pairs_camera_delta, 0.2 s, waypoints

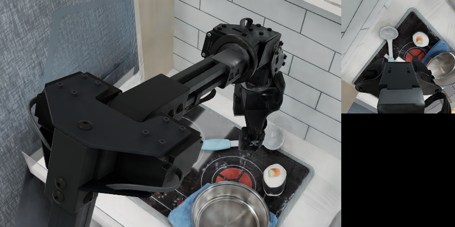R 99 18 649, -1 61 79, 6 79 -61, 55. Camera 596, 0 -62 -79

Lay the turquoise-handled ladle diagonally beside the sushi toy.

position x=-3 y=-2 z=-3 rotation rx=+0.1 ry=-0.3 rz=-1.1 grip=+1
